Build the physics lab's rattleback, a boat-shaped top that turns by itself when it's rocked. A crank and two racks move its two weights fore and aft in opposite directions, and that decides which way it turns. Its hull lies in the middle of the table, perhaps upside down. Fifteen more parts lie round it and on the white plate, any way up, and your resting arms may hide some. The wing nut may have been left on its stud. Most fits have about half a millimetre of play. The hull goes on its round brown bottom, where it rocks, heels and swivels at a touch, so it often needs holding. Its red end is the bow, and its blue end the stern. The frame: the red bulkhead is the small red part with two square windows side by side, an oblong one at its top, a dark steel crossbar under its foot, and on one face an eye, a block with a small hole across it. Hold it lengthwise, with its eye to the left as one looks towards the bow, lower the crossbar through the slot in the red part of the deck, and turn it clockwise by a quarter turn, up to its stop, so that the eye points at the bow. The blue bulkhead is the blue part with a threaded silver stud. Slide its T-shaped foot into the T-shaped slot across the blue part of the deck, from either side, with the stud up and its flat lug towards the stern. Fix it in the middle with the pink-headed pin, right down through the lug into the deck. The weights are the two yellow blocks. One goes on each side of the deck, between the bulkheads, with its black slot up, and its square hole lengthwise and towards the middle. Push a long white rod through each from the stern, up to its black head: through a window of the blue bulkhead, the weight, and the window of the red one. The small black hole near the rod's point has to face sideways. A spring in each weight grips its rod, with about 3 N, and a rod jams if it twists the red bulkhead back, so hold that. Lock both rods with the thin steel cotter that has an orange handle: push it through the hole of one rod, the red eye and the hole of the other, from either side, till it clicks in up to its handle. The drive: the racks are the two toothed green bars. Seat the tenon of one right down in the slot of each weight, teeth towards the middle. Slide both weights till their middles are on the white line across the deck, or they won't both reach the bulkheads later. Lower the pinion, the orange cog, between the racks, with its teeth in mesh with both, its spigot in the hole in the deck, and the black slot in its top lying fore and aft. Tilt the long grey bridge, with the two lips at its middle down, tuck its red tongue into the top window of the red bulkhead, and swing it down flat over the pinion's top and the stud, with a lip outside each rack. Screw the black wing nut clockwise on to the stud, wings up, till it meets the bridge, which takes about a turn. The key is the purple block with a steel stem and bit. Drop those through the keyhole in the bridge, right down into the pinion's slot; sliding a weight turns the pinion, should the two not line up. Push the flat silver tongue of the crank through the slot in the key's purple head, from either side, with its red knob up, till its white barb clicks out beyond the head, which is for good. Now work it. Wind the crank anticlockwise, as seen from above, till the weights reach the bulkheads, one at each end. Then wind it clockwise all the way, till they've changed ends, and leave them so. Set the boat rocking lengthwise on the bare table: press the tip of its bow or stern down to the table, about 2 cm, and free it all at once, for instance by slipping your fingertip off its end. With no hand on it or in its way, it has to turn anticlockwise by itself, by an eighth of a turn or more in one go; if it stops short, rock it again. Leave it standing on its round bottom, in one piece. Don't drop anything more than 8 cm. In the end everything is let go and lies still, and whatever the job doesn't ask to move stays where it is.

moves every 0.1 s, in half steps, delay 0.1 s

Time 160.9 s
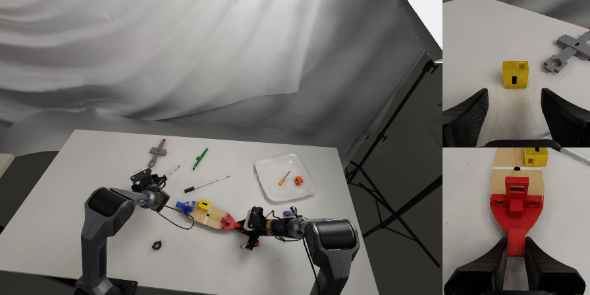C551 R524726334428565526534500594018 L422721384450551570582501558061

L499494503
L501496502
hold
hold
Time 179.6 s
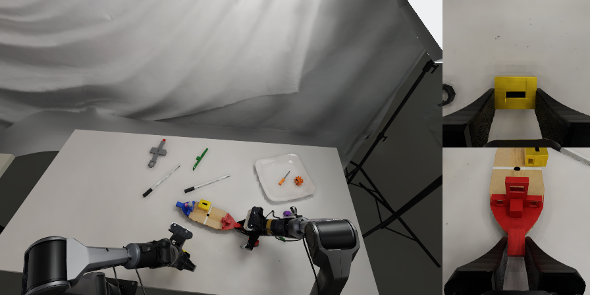C551 R524726334428565526534500594018 L472723308510597523589502454044

L546460562503492496490
L542468566501492497490
L540470572502492499490
L536472569501492497490
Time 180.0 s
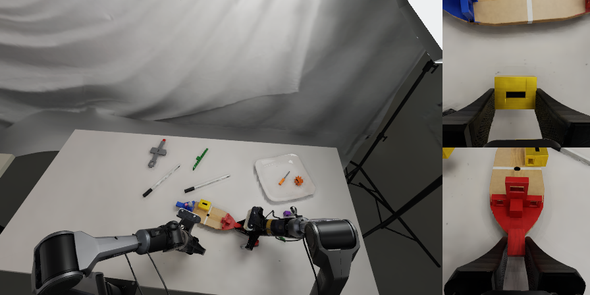C551 R524726334428565526534500594018 L479718319509596525591502459044

L534472570501492497490
L530474566501494497490
L525476561501494497490
L523480551501496497490
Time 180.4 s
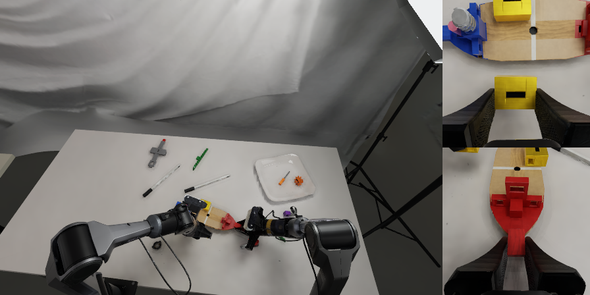C551 R524726334428565526534500594018 L482716330507597525593502464044

L519492539
L517500530502498495490
L516504523502498495490
L517502521504498494490
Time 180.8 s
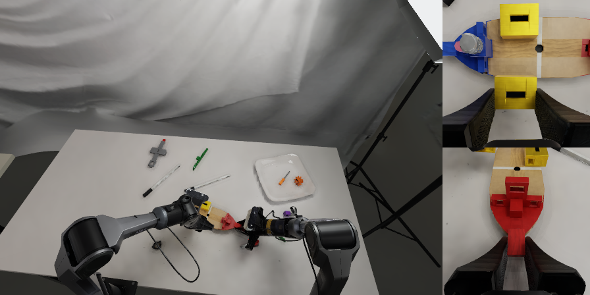C551 R524726334428565526534500594018 L483717335504597524594504466044

L520500523505500491490
L522498523506500490490
L523498524506500490490
L522496523505500491490
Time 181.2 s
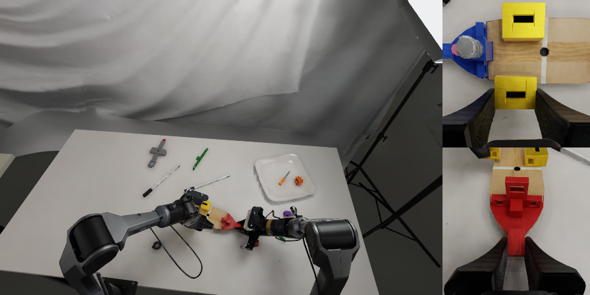C551 R524726334428565526534500594018 L483720337504597523594504467044

L519492520505500493490
L520488517505500493490
L520486513505500493490
L520484513505502493490
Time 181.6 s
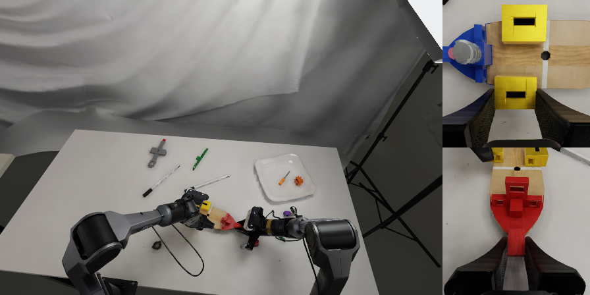C551 R524726334428565526534500594018 L483721338504597523594504467044

L520484513505502493490
L518486514505502493490
L516488510505502493490
L510492506
L506494504
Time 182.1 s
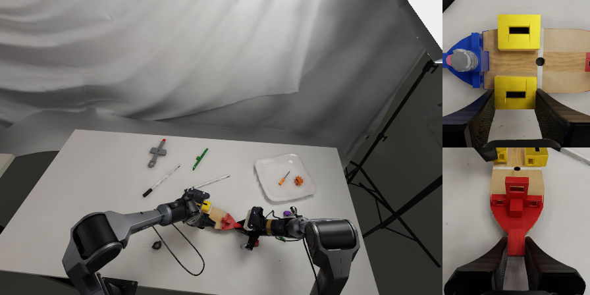C551 R524726334428565526534500594018 L485720339507597525594502467044

L503494501
L501496502
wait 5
L500502500
L500506500
L501508502
L500512500497500499490
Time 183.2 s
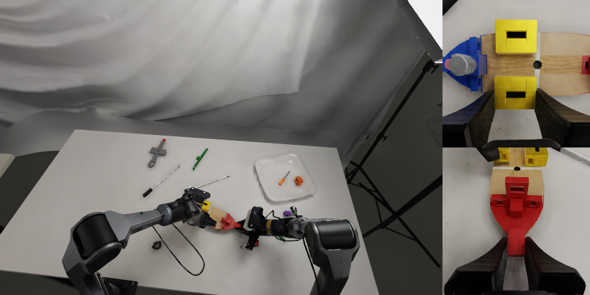C551 R524726334428565526534500594018 L486719340508596526594501467044

L497512499
L496512497
L496512495
L497512495
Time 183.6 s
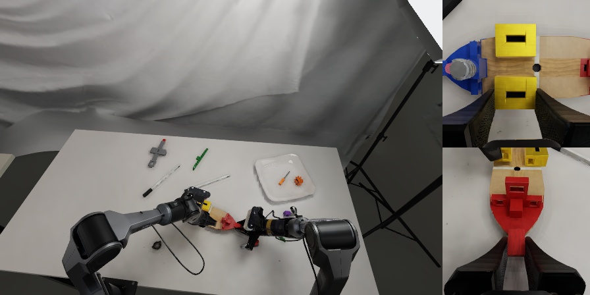C551 R524726334428565526534500594018 L486719340509596527594500466044

L497512495
L497512495
L496512495
L496510497
L496506497
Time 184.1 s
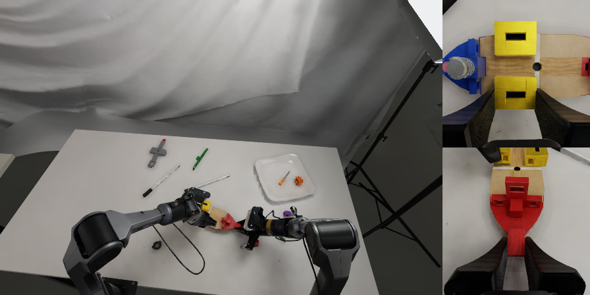C551 R524726334428565526534500594018 L486720340509596526594500466044

L497504499
L499502498
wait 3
L496504497
L496506495498500501490
L496504497
hold
